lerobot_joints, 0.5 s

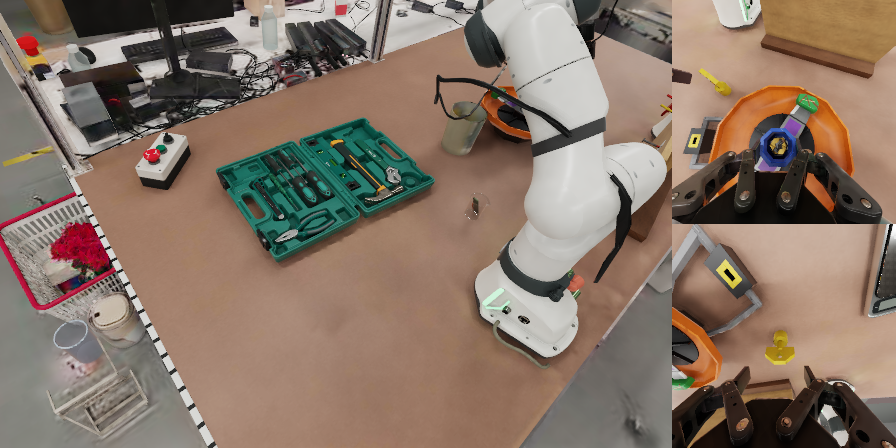R joints -43 14 65 -135 2 116 28, 340 -328 137, -47 5 -88, -9 -100 0, 85. L joints -11 55 -55 -88 18 121 91, 364 -68 131, -41 -22 -89, -49 87 1, 55. Camera -51 1145 757, 46 -46 -76, -63 -77 8
{"right_j1.pos": -43.0, "right_j2.pos": 13.7, "right_j3.pos": 64.6, "right_j4.pos": -134.6, "right_j5.pos": 1.9, "right_j6.pos": 115.9, "right_j7.pos": 28.3, "right_grip.pos": 97, "left_j1.pos": -10.6, "left_j2.pos": 54.9, "left_j3.pos": -54.7, "left_j4.pos": -88.0, "left_j5.pos": 17.9, "left_j6.pos": 120.7, "left_j7.pos": 90.5, "left_grip.pos": 62}

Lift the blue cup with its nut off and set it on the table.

{"right_j1.pos": -42.9, "right_j2.pos": 13.8, "right_j3.pos": 64.5, "right_j4.pos": -134.6, "right_j5.pos": 1.8, "right_j6.pos": 115.9, "right_j7.pos": 28.4, "right_grip.pos": 98, "left_j1.pos": -9.8, "left_j2.pos": 53.4, "left_j3.pos": -55.9, "left_j4.pos": -88.0, "left_j5.pos": 17.0, "left_j6.pos": 119.1, "left_j7.pos": 90.3, "left_grip.pos": 16}
